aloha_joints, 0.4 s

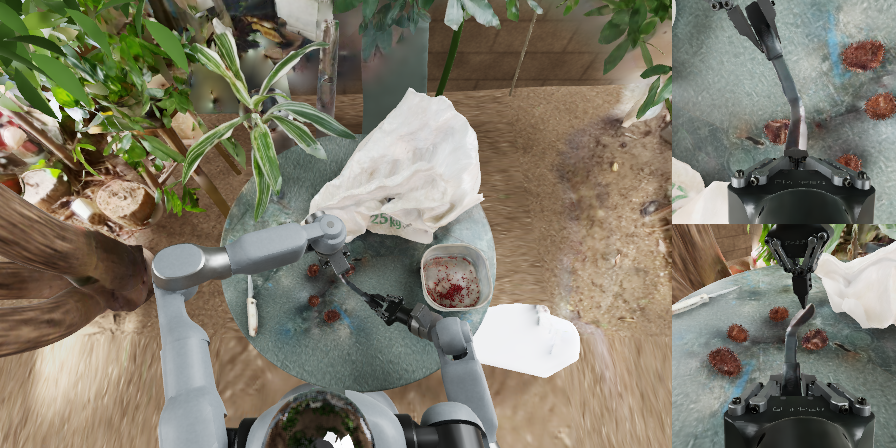R joints -90 63 32 117 0 -27 -50, 370 -123 64, 50 66 -56, 78 -62 -3, 23. L joints -15 -69 72 -86 5 5 68, 474 -32 81, 6 -12 -99, -43 89 -14, 0. Camera 61 -25 1313, 41 0 -91, -2 -100 -1
[-0.270, -1.212, 1.261, -1.495, 0.079, 0.088, 1.194, 0.00, -1.568, 1.103, 0.562, 2.047, 0.005, -0.469, -0.874, 0.22]

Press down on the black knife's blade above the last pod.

[-0.284, -1.260, 1.281, -1.464, 0.053, 0.106, 1.177, 0.00, -1.578, 1.080, 0.606, 2.027, 0.029, -0.445, -0.899, 0.00]
